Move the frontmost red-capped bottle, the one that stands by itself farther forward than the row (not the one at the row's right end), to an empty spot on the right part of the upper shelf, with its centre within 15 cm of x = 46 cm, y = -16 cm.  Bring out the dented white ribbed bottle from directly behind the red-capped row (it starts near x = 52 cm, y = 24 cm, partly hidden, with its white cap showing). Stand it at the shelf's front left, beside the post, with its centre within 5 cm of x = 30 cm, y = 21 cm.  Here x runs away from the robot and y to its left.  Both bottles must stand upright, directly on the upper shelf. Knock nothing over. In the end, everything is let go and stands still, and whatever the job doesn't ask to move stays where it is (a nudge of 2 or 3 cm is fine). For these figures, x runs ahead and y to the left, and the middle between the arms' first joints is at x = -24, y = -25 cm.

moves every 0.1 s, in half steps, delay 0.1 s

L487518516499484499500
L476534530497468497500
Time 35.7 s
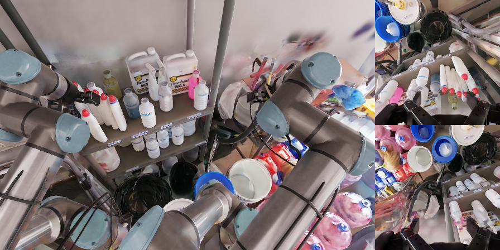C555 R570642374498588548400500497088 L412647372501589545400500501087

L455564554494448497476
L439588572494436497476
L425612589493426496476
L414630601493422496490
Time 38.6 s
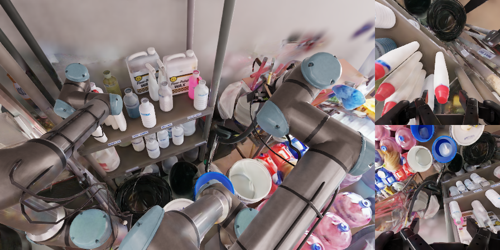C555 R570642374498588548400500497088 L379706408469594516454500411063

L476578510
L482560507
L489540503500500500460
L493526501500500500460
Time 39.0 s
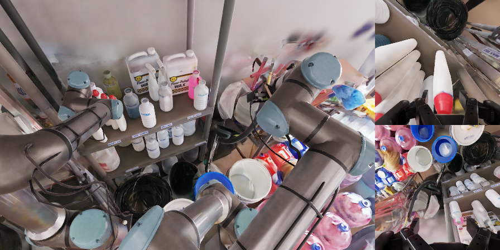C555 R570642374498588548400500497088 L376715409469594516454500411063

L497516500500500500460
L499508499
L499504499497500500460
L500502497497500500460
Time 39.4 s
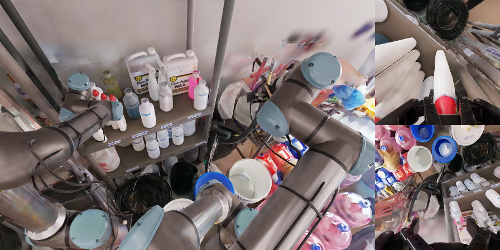C555 R570642374498588548400500497088 L376718410469594516454500411038

L501490496497500500463
L500480494500500500463
L504466487500500500463
L507452482
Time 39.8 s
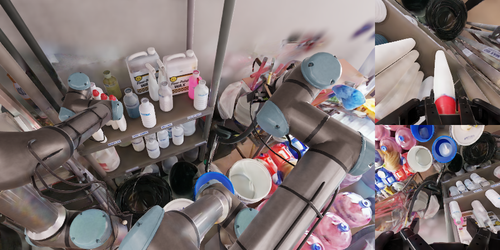C555 R570642374498588548400500497088 L376717409469594515454499411037

L508454483
L508460486
L507472490
L506482494
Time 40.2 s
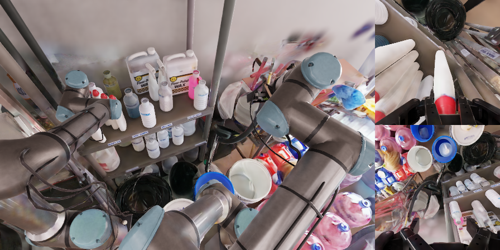C555 R570642374498588548400500497088 L376713407469594515454500411037

L504488499
L503492500
L501494501
L501494501
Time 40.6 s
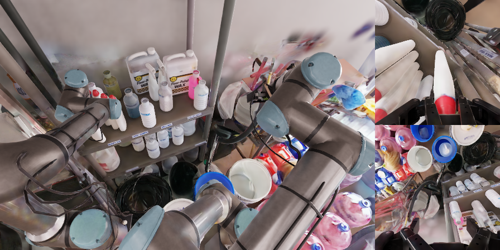C555 R570642374498588548400500497088 L376711406469594516454500411037

L501496501
hold
hold
hold
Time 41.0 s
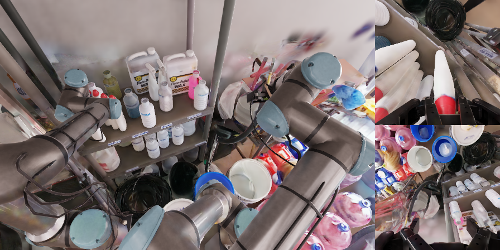C555 R570642374498588548400500497088 L377710406469594516454500411037

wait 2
L525500500
L554500500
L588498497
L615498495
L640498492
L660498492
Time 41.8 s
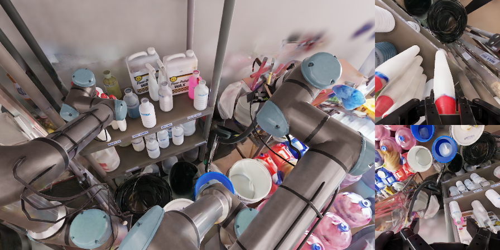C555 R570642374498588548400500497088 L386710407469594516454500411037

L678498491
L692498491
L702500495
L708500498
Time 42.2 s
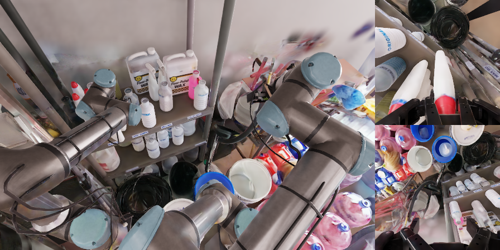C555 R570642374498588548400500497088 L407710406469594516454500411037

L712498508
L711500515
L711502529
L709502539
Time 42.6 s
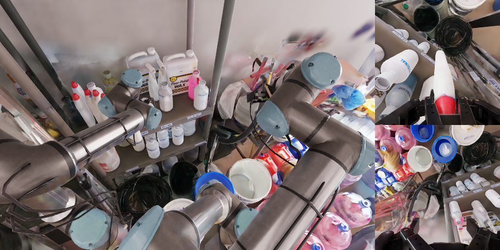C555 R570642374498588548400500497088 L432709407469594516454500411037

L704504559
L697504574
L677506603
L660508625
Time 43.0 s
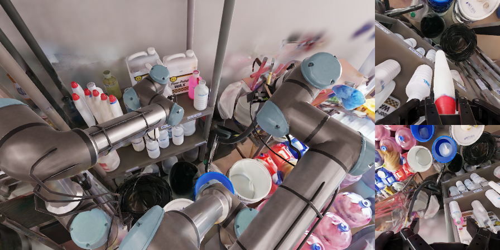C555 R570642374498588548400500497088 L456709414469594516454500411037

L617510647
L578512660
L527512654
L486512644
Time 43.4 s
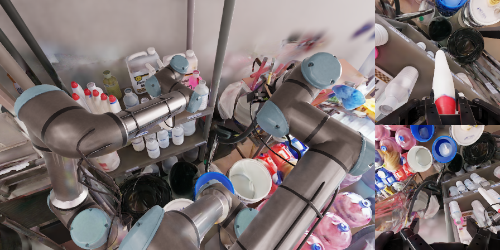C555 R570642374498588548400500497088 L472710430469594516454500411037

L459518620
L445526601
L451536572
L461546548
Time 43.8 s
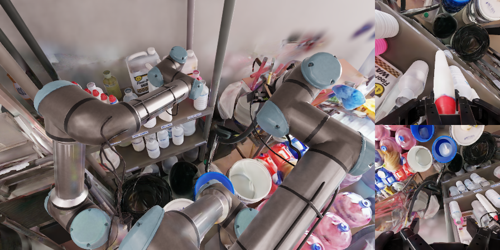C555 R570642374498588548400500497088 L470712446469594516454500411037

L475542528
L485538516
L490528507
L492520503
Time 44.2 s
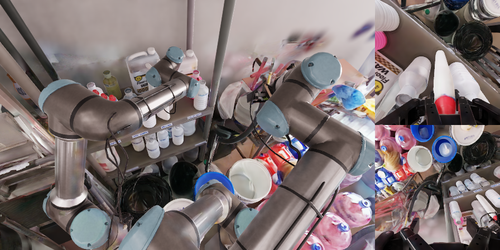C555 R570642374498588548400500497088 L466716450469594516454500411037

L494514500
L494510500
L496508499
L496506499
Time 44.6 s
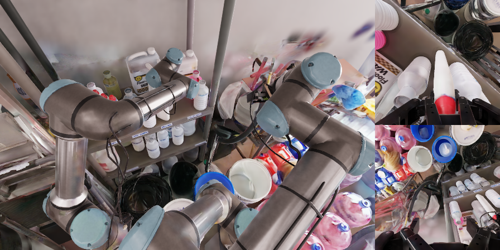C555 R570642374498588548400500497088 L466717451469594516454500411037

L497504500
hold
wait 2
L499500499500500500523
L500498497500500500523
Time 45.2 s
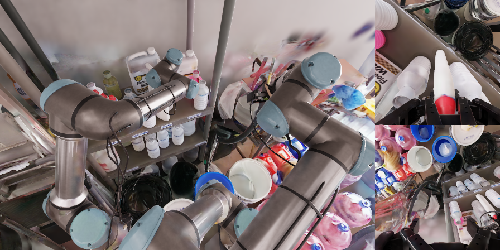C555 R570642374498588548400500497088 L465718451469594516454500411037

L501496499500500500523
L501494499500500500523
L501470499500500500523
L503444500500500500509
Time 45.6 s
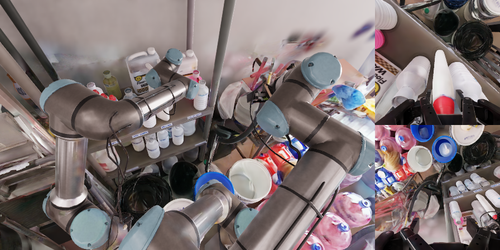C555 R570642374498588548400500497088 L465718451469594516454500411055

L499400501
L497362503
L449358509
L402362516500502497500
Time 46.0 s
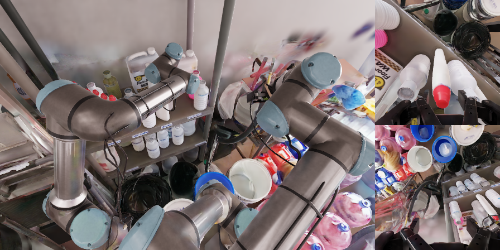C555 R570642374498588548400500497088 L465711451469594516454499411060

L352398525499504496500
L316430529499506496500
L296458532497506494500
L284476533499508496500
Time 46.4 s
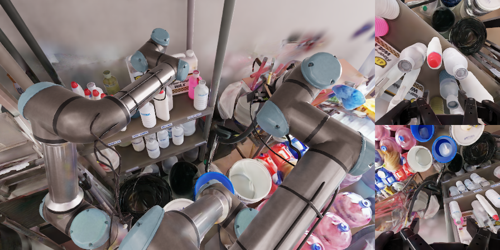C555 R570642374498588548400500497088 L449697453470594515453499412060

L278488533499508496500
L275494533499508496500
L275496533500508494500
L275498533499508493500
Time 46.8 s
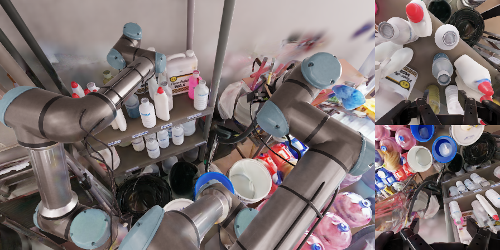C555 R570642374498588548400500497088 L423695457472595515450499413060

L275500536499508493500
L275500536497508494500
L282500535499508496500
L289502533499508496500
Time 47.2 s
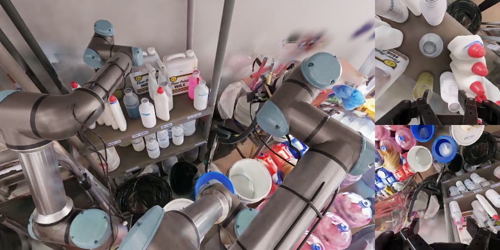C555 R570642374498588548400500497088 L395696462475596515447499415060

L316506529499506496500
L339512526499506496500
L383516519499506496500
L418520514
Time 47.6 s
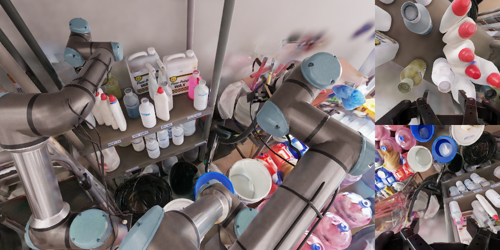C555 R570642374498588548400500497088 L372697465477596514445499417060

L451514510
L473508507
L487502504
L496498504
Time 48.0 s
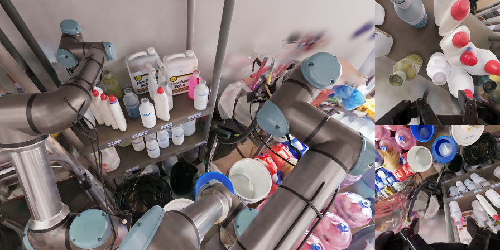C555 R570642374498588548400500497088 L364700466478597514443499418060

L500496503
L500496503
L501496501
hold
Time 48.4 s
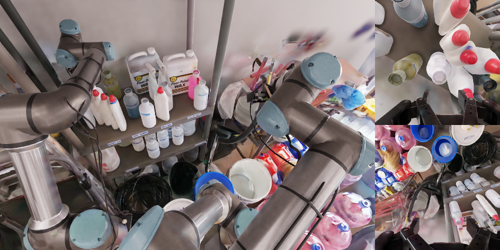C555 R570642374498588548400500497088 L364700466478597514443499418060

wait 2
L501516501500496497506
L501534504497490494506
L501562504496486493506
L500586503494482492506
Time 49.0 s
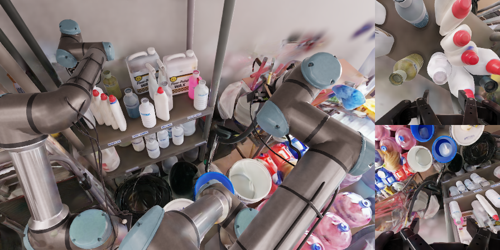C555 R570642374498588548400500497088 L364701467479597514444500417060

L500602503496484493500
L499610501497488494500
L499606499497494497500
L500598497
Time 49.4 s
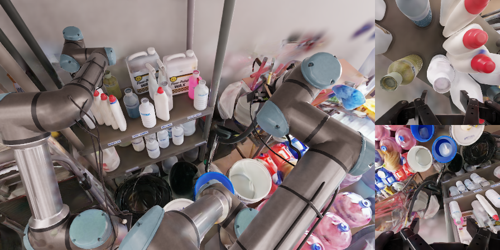C555 R570642374498588548400500497088 L364711467481598511450500414066

L500578497
L500560497
L500542497499498499460
L500528497499498499460
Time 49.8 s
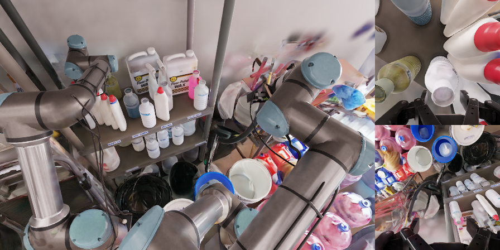C555 R570642374498588548400500497088 L364721468481598511450500413066

L500518497499498499460
L499512496
L499508496500500500460
L499504496499500501460
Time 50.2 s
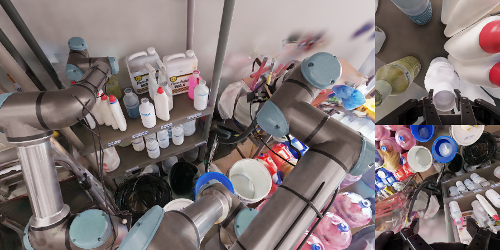C555 R570642374498588548400500497088 L364723468482598511451500413042

L499494499499500501460
L499482501499500501460
L499466507
L499452513
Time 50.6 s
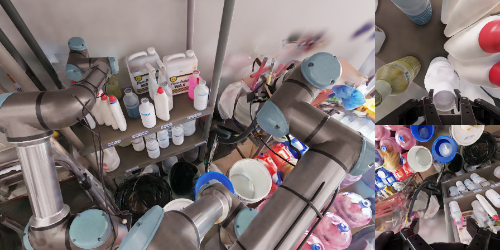C555 R570642374498588548400500497088 L364723467482598510451500413042

L500448517
L500452514
L501464510
L501474507
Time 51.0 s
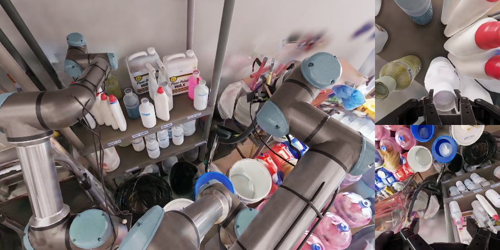C555 R570642374498588548400500497088 L364718469482598510451499413042

L501480504
L501484504
L501486504
L501488504
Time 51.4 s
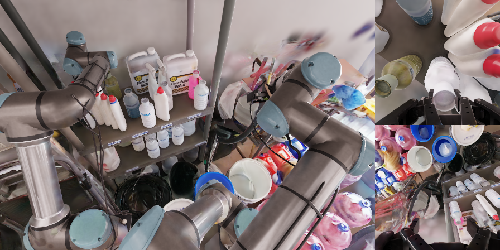C555 R570642374498588548400500497088 L364717469481598510451499413041

L501492504
L501496501
hold
hold
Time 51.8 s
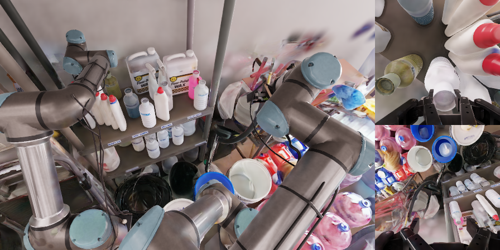C555 R570642374498588548400500497088 L364715469481598510451500413041

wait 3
L499480499
L499458499
L499422499
L499392501
